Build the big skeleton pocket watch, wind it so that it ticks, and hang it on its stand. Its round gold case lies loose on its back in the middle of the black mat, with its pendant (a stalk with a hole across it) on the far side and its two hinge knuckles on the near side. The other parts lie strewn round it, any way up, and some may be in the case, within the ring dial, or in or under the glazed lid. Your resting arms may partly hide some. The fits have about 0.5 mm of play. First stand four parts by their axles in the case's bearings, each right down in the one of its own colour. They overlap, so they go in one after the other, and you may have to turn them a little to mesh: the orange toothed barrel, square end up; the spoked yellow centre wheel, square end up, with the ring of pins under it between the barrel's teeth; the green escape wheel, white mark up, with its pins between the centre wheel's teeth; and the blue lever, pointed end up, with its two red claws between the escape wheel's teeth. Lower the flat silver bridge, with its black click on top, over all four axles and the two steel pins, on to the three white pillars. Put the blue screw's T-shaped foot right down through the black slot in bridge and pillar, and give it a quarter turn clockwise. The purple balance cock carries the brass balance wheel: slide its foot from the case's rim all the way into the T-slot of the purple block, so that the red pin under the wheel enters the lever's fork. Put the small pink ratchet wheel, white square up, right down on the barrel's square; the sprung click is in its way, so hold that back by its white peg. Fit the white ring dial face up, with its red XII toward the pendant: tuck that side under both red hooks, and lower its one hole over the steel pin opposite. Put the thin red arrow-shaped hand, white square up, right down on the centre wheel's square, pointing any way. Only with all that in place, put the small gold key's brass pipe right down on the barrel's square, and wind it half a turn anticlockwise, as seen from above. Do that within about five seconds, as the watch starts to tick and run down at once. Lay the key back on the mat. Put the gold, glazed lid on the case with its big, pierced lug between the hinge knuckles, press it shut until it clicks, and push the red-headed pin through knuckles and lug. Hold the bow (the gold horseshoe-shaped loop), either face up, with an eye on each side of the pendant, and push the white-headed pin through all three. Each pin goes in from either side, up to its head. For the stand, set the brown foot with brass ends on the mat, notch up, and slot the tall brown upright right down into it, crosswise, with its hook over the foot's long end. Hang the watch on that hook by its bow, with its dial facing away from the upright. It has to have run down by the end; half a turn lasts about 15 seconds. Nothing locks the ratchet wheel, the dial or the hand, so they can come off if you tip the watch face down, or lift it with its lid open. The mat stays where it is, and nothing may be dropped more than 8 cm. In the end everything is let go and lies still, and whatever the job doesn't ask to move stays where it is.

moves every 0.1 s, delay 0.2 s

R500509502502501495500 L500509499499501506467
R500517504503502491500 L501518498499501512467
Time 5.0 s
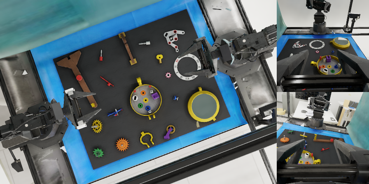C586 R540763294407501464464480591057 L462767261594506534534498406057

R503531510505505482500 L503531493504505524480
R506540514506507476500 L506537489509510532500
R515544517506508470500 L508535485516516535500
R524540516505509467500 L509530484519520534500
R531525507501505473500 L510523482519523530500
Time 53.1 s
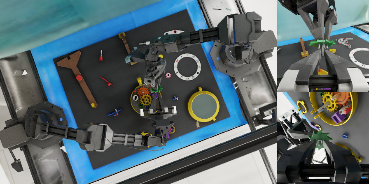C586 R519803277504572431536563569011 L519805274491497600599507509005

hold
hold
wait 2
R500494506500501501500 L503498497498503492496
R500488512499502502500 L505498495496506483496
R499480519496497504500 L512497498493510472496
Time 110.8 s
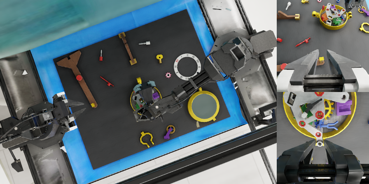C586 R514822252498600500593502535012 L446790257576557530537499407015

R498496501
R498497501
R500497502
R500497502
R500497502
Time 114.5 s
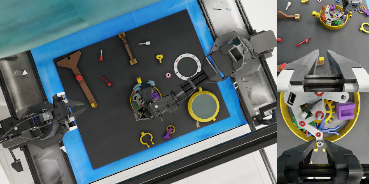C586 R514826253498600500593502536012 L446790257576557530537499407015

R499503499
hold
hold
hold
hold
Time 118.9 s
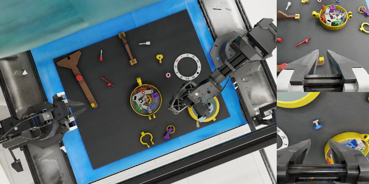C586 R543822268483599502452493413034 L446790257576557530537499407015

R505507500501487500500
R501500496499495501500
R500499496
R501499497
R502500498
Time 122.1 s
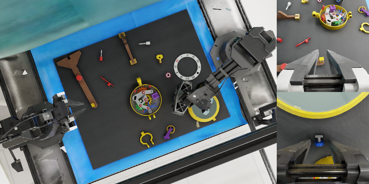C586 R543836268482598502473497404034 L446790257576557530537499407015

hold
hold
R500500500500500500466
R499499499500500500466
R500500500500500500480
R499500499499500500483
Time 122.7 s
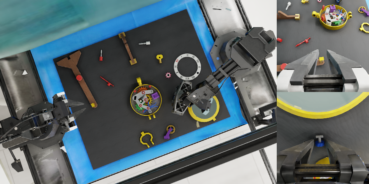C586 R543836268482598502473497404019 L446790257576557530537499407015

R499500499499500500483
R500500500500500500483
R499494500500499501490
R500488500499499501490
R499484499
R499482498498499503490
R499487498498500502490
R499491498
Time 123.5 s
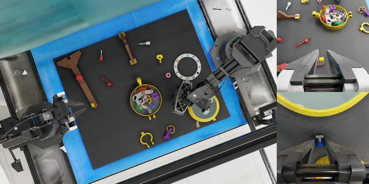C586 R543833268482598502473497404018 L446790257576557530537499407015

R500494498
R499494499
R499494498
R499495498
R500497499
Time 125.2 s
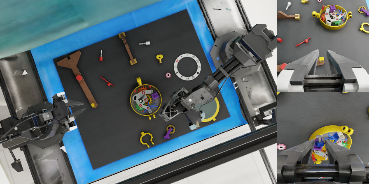C586 R528816257477597497428480434018 L446790257576557530537499407015

R463497477489545499490
R463499477488545499490
R464502478488545499490
R464504479488545499490
R464508480488545499490
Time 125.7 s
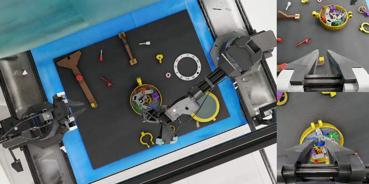C586 R513813246476597495403476502018 L446790257576557530537499407015

R464510480487545499490
R465514481487545499490
R465517483487544498490
R467525484487544498490
R468531486487544499490
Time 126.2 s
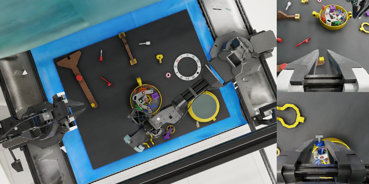C586 R501817238475597493425485564018 L446790257576557530537499407015

R480538492492530499490
R490541499496517498490
R496531501499508499490
R497519501499504500490
R496507499499502501490
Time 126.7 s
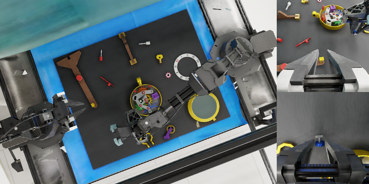C586 R493833234477597493463498593018 L446790257576557530537499407015

R495501499499501502490
R496499500
R496499500
R497499500
R497499501
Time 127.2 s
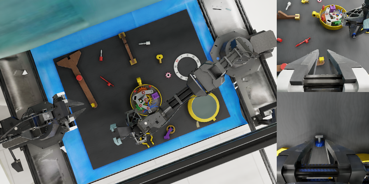C586 R492835234476597492464498593018 L446790257576557530537499407015

R497499501
R498499501
hold
hold
hold
hold
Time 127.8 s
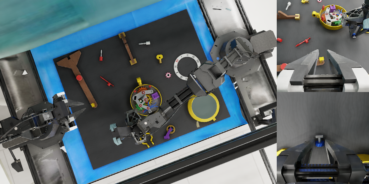C586 R492835234475597492465498594018 L446790257576557530537499407015

hold
hold
hold
R500501499500500500514
R500501499500500500514
R500500500500500500511
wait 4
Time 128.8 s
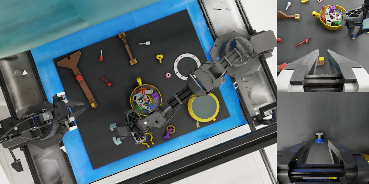C586 R492835234475597493465498594030 L446790257576557530537499407015

R502490501
R505482501500500499500
R509470505 L509498497496498505516
R511458508 L519494494492497509516
R513440517497500506500 L542504485492500514509
R516430524496500509500 L557518483493498516500
R519425532494499512500 L564532473496500515500
R523427537494500513500 L563537467499502512500
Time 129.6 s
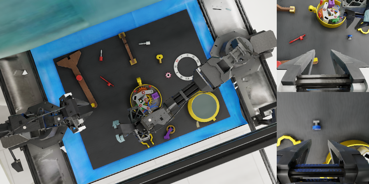C586 R497821240473596492466498594030 L457793253565572525543492410030

R529434543494500513500 L556543461501505509500
R535441545494499513500 L550546459501506507500
R541450547494499513500 L539545461501506505500
R545458549495499513500 L531542465501506504500
R549469550495498513500 L521530475500505502500
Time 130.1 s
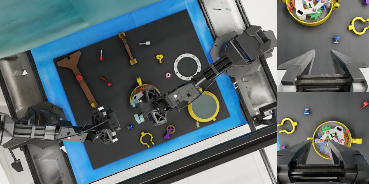C586 R510793258456588483466501594030 L480814238552583521542497409030

R553477550495498513500 L514521485500503501500
R555489549496499513500 L506510494
R558499549496499513500 L500503498501501500500
R557512546497498513500 L499497499
R557521544497499513500 L499495499
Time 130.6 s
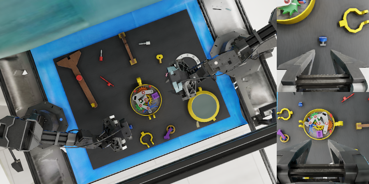C586 R533781281438574475465502593030 L485826232549585519539499408031

R549528536497499511500 L499495499
R542531530499499510500 L499495499
R530527521500499506500 L499494499
R522522513500499503500 L500494499
R510512506 L500495500
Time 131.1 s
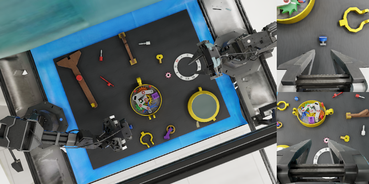C586 R554788298424558470463500593030 L485826232548585519539499408031

R502505501501500499500 L500497499
R499505499
R499505499501499497500
R499506498501499497500
R499506499501500497500
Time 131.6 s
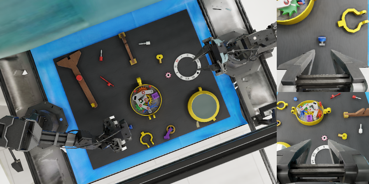C586 R557789299422555469463499593030 L485824231549585519538499408031

R499506498502499497500
R499506497501499497500
R499505497501499497500
R499502498
hold
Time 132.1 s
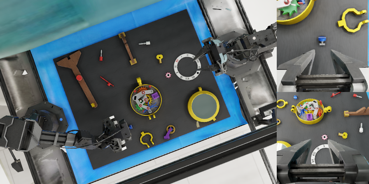C586 R556790300423556470464500593030 L485825231549585519538499408031

hold
hold
hold
L500512502500501499500
L499522504501502498500
L509523504501503497500
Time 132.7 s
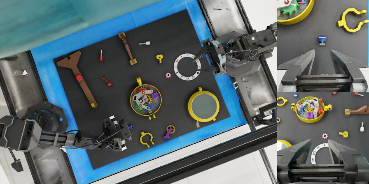C586 R556790299424558470463499593030 L485825231550584520538499408031

L519519504500503497500
L519515505
L516512505
L507509504
L501506504501499500500
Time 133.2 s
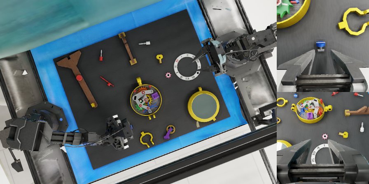C586 R556790299424558470463499593030 L489834232553583517535497406031

L501503503
L500503503
L500502503
L500502502
L500502502
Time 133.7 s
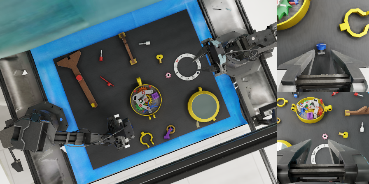C586 R556790299424558470463499593030 L490835233554583518535498406031

L500502502
L500501502
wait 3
L501500500500500500469
L501499500500500500469
L501499500500500500483
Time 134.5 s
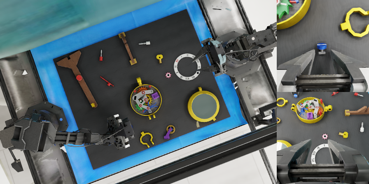C586 R556790299424558470463499593030 L490835233553583518536498407024

L501500501500500500487
L501499501500501500487
L501499500500501500487
L501494500
L500488500
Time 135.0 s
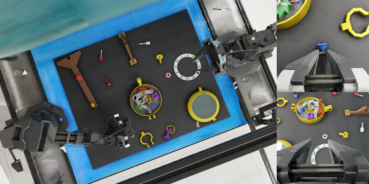C586 R556790299424558470463499593030 L490835233553583518536498407014

L501484500499500498490
L502482499499500497490
L502487499
L501492500
L501495500
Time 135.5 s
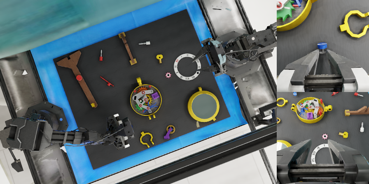C586 R556790299424558470463499593030 L490831233553583518535498406014

L501495499
L501495499
L501497499
hold
hold
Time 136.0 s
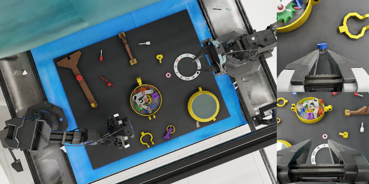C586 R556790299424558470463499593030 L490830233554582518535497406014

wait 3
R493495493493505495500 L507490506504495498490
R486490486486510490500 L514481512507489497490
R481488478478516484500 L524474521513479491490
R480488475474520480500 L529472526518472486490
R481490473472522477500 L535468524520473479490
R481491472472523476500 L539464518520476473490
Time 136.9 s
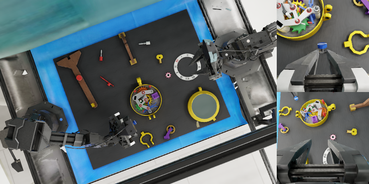C586 R551787292430564469483528595030 L496822241554573541556505418014

R481493472472524475500 L541458509517482467490
R481494471473524474500 L541454500516486463490
R480494471473524474500 L538455493512492465490
R479493471473525474500 L534457489510496468490
R477494471474525473500 L526468491507499477490
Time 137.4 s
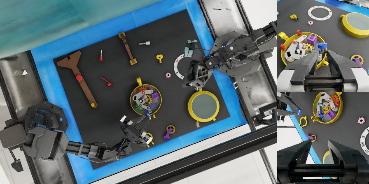C586 R543785278447575461534561571030 L513804246562531572578488438014

R476493469474525473500 L519477494505500485490
R475494469475525473500 L509491497503501494490
R474494468474524473500 L502499499
R472495467475523473500 L500502499
R471496467475523472500 L500502499
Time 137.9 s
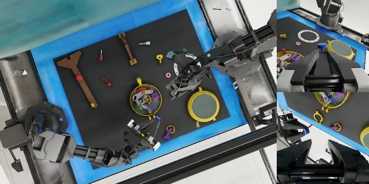C586 R533784263464577448581554525030 L520795244566513574574475438014

R477498473481517480500 L499503499
R484499480487511487500 L499503499
R493500491493506493500 L499503499
R500499498497503497500 L500503499
R502496501 L500502500
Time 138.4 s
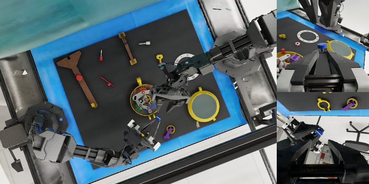C586 R524787252474573437596528494030 L520795244566513574574475438014

R502496502
R502496502
R503495502
R503494502
R503495502
R503494501
R503495502
R502496502
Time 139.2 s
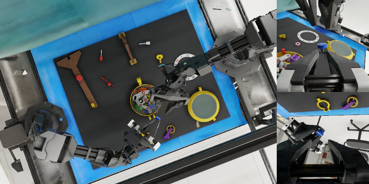C586 R523787251474573437596527492030 L520796244566512574574476437014

R501498501
hold
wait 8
R497507494500498501500
R492513488499498502500
R490519483
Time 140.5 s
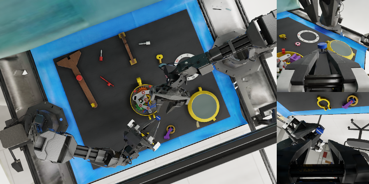C586 R524785252473572436596528492030 L520796244566512574574476437014

R490520480499498501500
R492516481
R493512483
R496509489501499501500
R499507494
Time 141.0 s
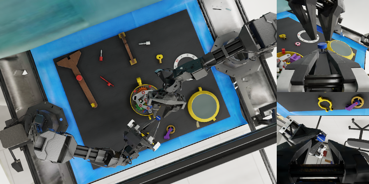C586 R520792246473571435595529492030 L520796244566512574574476437014

R500505496
R500504497
R501505496
R501505496
R501505496
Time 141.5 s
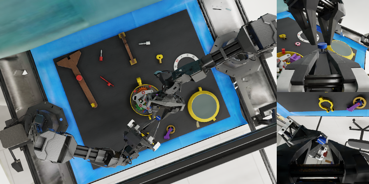C586 R520793245472571435595530492030 L520796244566512574574476437014

R501505497
R500503497
R501502498
hold
hold
hold
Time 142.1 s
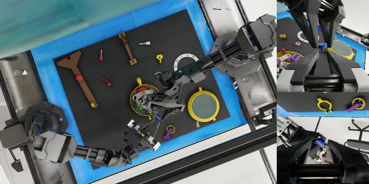C586 R520794245473572435595530493030 L520796244566512574574476437014

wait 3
R500500500500500499470
R500499500500500499470
R499499500500500499482
R499499500500500500482
R499500500500500500482
hold
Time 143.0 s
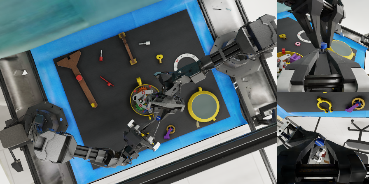C586 R520794244474572435595529494019 L520796244566512574574476437014

hold
hold
hold
L500500499500500501514
L500500499500500501512
L500500500500500501509
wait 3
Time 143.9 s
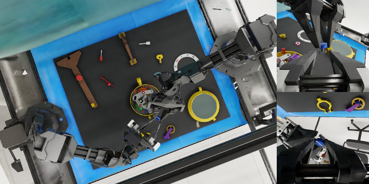C586 R520794244474572435596529494019 L520796243566513574574476437024

L490500492
L480500484501500501500
L477497479
L479494478
L488494488500499499500
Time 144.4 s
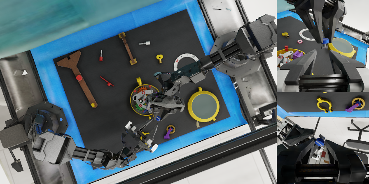C586 R520794244474572435595529494019 L516797239566513574575478437024

L496494495499499498500
L499495500
L500495501
L500494501
L500494501
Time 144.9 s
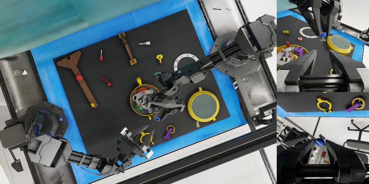C586 R520794244474572435595529494019 L513796236566513574574477437024

L500495501
L500496501
L500498500
hold
hold
hold
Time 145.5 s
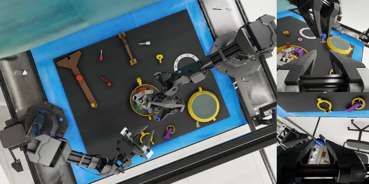C586 R520794244474572435595529494019 L513795236566513574574476437024

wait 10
L489499508500498506500
L477499515500496511500
L460498531497495521500
L449498544495494529500
R492500502504492505490 L438501550491496533500
R484501505507485510490 L432505548488499533500
R480505507513475515490 L427510538484505530500
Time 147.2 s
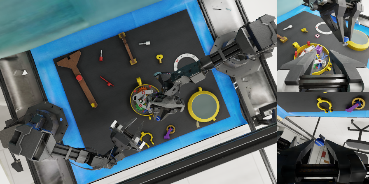C586 R520794244474572435595530496019 L499791246556532577582495443024

R479510509517469518490 L425514528481510527500
R482514509519465518490 L429515515481516520500
R483515510519464517490 L434516506481519514500
R483516512519463516490 L444514496485522505500
R482516514519463516490 L452512491488522498500
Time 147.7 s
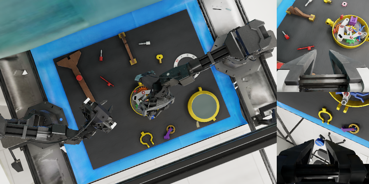C586 R514798246483580443576548543019 L468792260546568557570511430024

R482516516519463515490 L463508488494522491500
R481516518519462514490 L470504489498519487500
R481516520519462513490 L478502491501514487500
R481516521519462511490 L483502495503509488500
R480515522519461510490 L492502497501505493500
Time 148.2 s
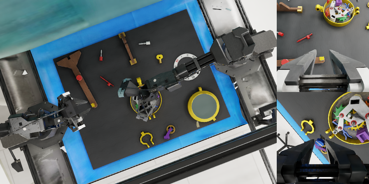C586 R506808253492593463517538591019 L447790257570563532541501409025

R479515525520461509490 L500500499499501496500
R479516526520462507490 L504503499
R478516526520463505490 L505506498
R483516520515472503490 L504507498498501502500
R488515515511480502490 L504507499498501503500
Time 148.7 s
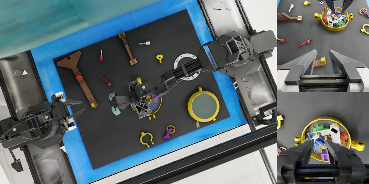C586 R499815262495599486460511591019 L445788257577556532538500408025

R495509509506490501490 L503507499498501503500
R499504505503496500490 L503507500499501503500
R500500502 L503505501
R500498501 L502503501
R500497501 L501503500
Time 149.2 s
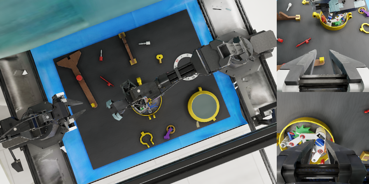C586 R495821267496600498441499580019 L446789257576557530537500407025

R500497501
R500497502
R500497501
R500498501
R500498501
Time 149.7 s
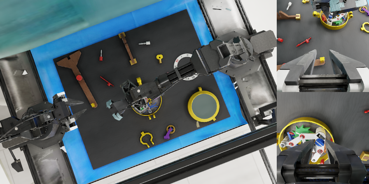C586 R495821267495600498440499580019 L446790257576558531537500407025

R500498500
R500498500
R500498500
R500498500
R500498500
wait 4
R498498499498501497490
R495496498497501494490
R493499498496501491490
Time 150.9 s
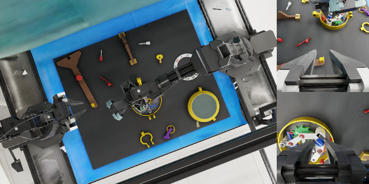C586 R496821267497600498440500580018 L446790257576558530537500407025

R494506501496502489490
R498509503498502491490
R501510503500502494490
R501509501
R499507499
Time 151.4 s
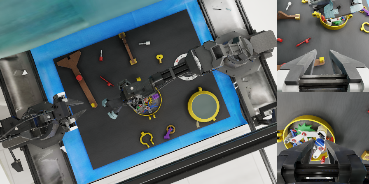C586 R495820267507600494441509581018 L446790257576558530537500407025

R498507499
R499506499
R499506499
R498506499
R498504499
R499502500
